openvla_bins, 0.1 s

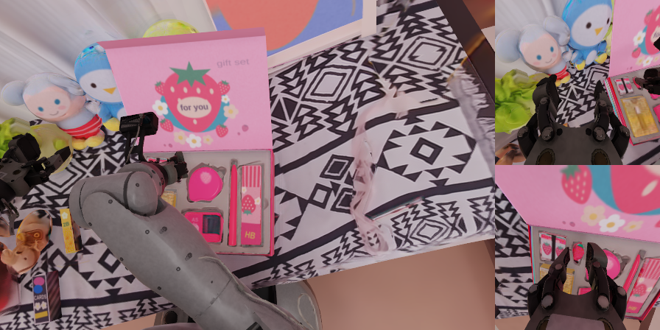R -165 -1 677, 10 -22 97, 98 -16 -14, 30. L -401 -35 611, 30 -65 70, 95 22 -21, 65. Camera 705, -16 -21 -96

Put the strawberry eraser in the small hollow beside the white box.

130 127 113 136 127 127 63 128 128 128 128 128 128 140
